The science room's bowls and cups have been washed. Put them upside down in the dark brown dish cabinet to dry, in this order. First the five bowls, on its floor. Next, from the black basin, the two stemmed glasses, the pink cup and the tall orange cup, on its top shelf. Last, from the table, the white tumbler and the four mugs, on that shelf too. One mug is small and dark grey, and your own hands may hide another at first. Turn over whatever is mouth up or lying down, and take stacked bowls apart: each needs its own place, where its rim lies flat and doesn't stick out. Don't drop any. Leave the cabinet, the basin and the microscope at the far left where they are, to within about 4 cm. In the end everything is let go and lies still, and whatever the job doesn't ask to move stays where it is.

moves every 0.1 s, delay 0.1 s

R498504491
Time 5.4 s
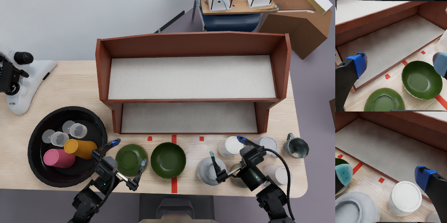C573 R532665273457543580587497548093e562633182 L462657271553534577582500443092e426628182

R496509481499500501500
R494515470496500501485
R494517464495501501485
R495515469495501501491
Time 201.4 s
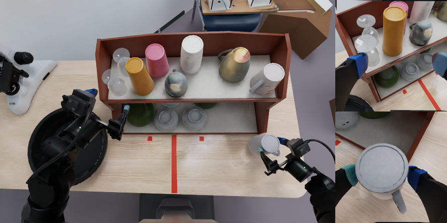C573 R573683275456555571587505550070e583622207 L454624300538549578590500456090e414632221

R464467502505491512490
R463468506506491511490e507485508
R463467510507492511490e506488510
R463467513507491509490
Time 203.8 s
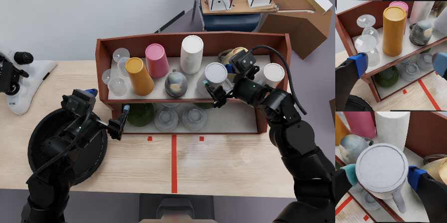C573 R523638321449558563578501563070e574627241 L454624300538549578590500456090e414632221

R492504509
R494505505
R495507502
R496508501500500499490
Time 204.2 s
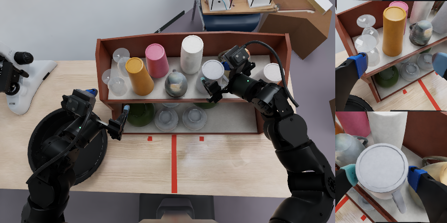C573 R522640324450560563579500562070e572627244 L454624300538549578590500456090e414632221

R495509500
R495509500
R496509500
R497507500
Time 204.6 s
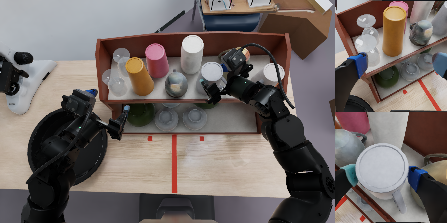C573 R522643324451560563579499562070e572628244 L454624300538549578590500456090e414632221

R496504500499499500517
R496503500499499500517
R496503500499499500514
R497503499
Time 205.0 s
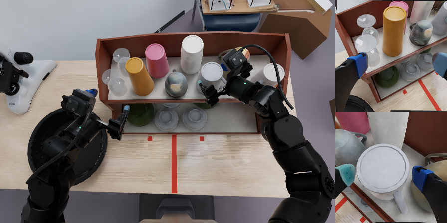C573 R521643324450559563579500562085e571629244 L454624300538549578590500456090e414632221

R497504499
R498503499
R499502500
hold
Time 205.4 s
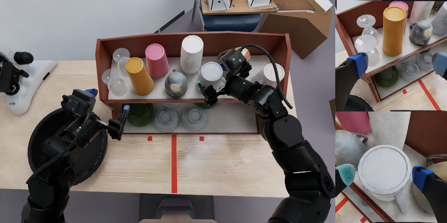C573 R521644324450559563578500562085e571629244 L454624300538549578590500456090e414632221

hold
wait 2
R501496499
R503491497
R505483495
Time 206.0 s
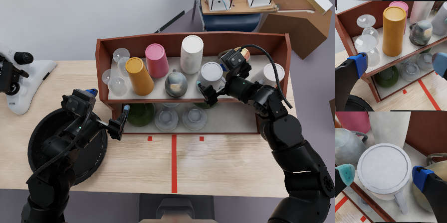C573 R520643323449560562578501563085e571628244 L454624300538549578590500456090e414632221

R509477495
R512474493502502500500
R514474492503503500500
R520477484504506501500
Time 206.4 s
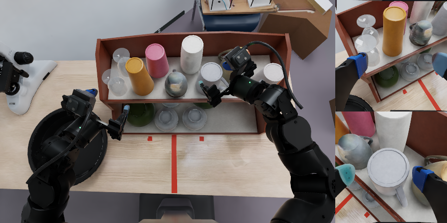C573 R522635320449559563578501563085e575626241 L454624300538549578590500456090e414632221

R525481477505509502500
R520494481503507501500
R521500479501507500500
R523496475501508501500
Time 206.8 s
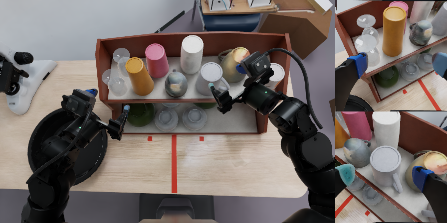C573 R529628313453553571584501555085e581622232 L454624300538549578590500456090e414632221

R522496477501507499500
R520500479500507498500
R517500481500506499500e511477473
R516501482499505498500e509473475
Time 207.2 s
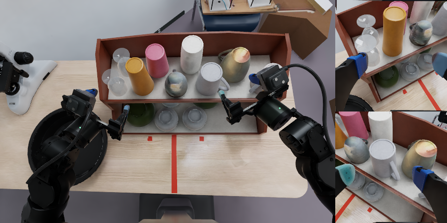C573 R535624305459549577588500548085e586614222 L454624300538549578590500456090e414632221

R513504484498504499500
R510505487498503498500
R510505490498503497500
R508503491498503497500
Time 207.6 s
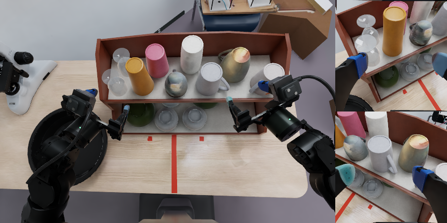C573 R539623301461547579590501544085e589602215 L454624300538549578590500456090e414632221

R507503492498502497500
R506503492498502497500
R507501493499502498500
R506498494
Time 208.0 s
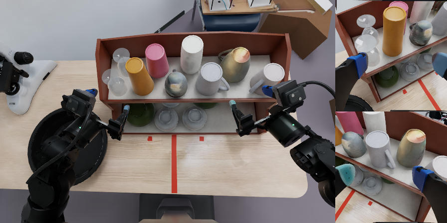C573 R541624298464549579591501541085e588592214 L454624300538549578590500456090e414632221

R504497497e499494495
R501496499
R500498499
hold
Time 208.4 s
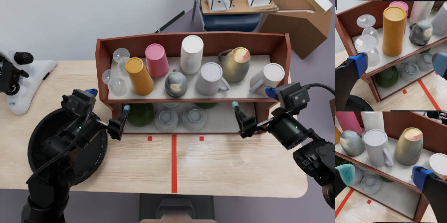C573 R542624298465549579592500540085e588589212 L454624300538549578590500456090e414632221

hold
hold
hold
hold
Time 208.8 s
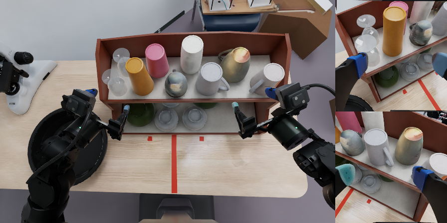C573 R542624298465550579591500540085e588589212 L454624300538549578590500456090e414632221

hold
hold
hold
hold
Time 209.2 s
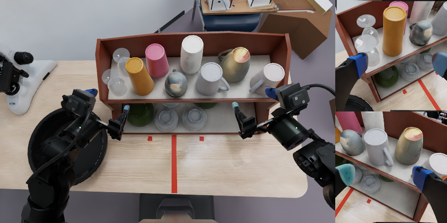C573 R542624297465550579591500540085e588589212 L454624300538549578590500456090e414632221

hold
hold
hold
hold
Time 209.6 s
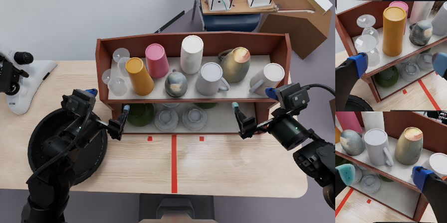C573 R542624297465550579591500540085e588589212 L454624300538549578590500456090e414632221

hold
hold
hold
hold
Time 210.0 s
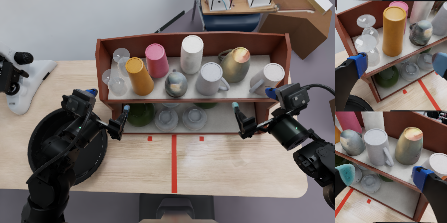C573 R542624297465550579591500540085e588589212 L454624300538549578590500456090e414632221

done
